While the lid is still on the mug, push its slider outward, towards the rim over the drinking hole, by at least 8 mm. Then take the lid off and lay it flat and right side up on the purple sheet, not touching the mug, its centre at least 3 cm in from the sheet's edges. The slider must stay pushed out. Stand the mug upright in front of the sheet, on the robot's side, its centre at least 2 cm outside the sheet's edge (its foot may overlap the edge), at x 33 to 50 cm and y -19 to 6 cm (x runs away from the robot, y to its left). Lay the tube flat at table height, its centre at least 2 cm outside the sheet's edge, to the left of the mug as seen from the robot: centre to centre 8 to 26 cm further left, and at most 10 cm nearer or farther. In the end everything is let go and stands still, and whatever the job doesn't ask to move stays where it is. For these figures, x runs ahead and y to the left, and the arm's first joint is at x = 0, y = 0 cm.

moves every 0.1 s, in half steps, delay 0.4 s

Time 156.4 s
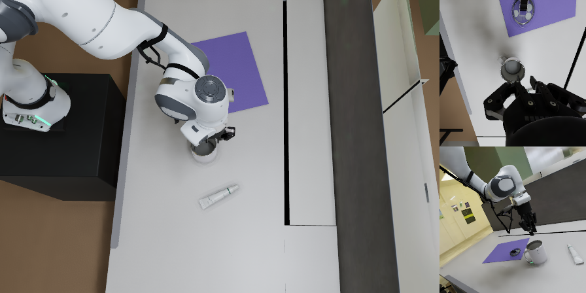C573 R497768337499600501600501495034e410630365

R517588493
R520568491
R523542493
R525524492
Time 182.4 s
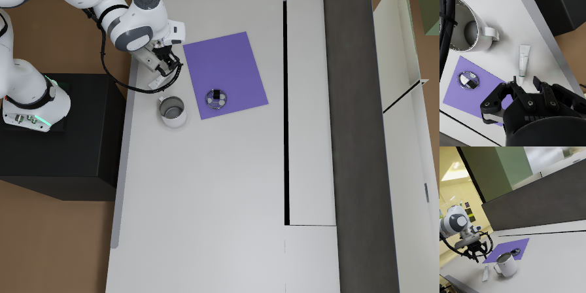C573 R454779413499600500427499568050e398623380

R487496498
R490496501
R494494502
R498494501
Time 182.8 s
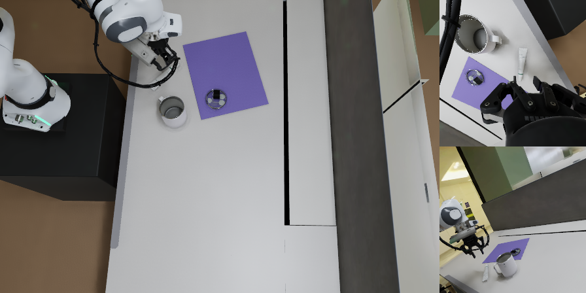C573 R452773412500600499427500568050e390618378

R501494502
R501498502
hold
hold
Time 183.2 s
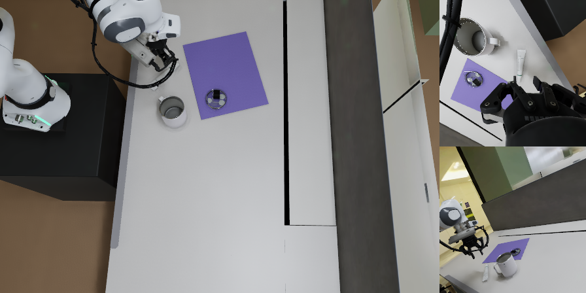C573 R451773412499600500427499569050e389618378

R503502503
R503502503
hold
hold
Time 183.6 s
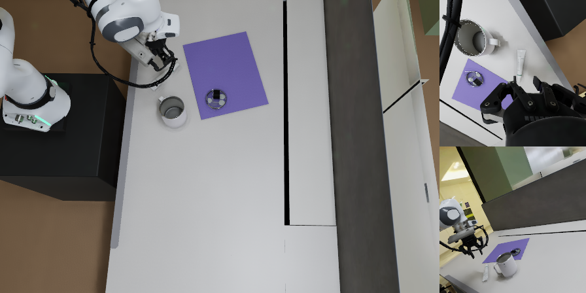C573 R451773412499600500427500569050e388617378

hold
hold
hold
hold
hold
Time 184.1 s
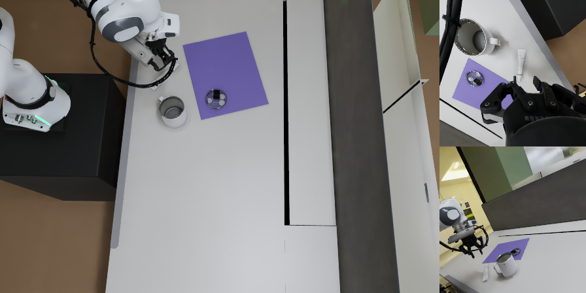C573 R451772412500600500427500569050e388617378

hold
hold
hold
hold
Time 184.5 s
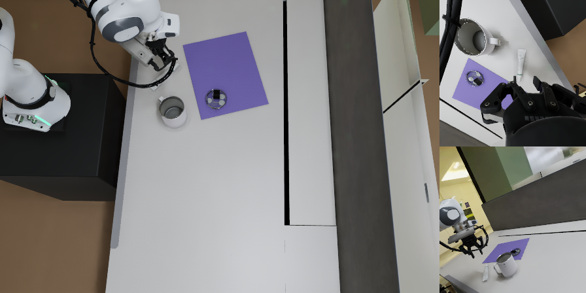C573 R451772412500600500427500569050e388617378

hold
hold
hold
hold
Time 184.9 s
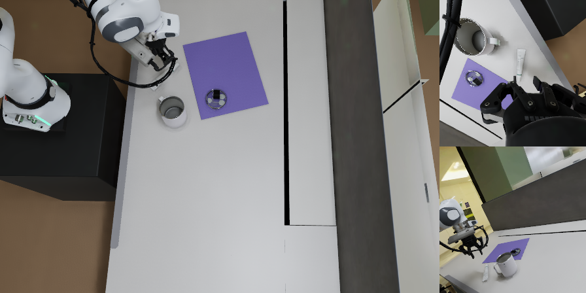C573 R451773412500600500427500569050e388618378

done
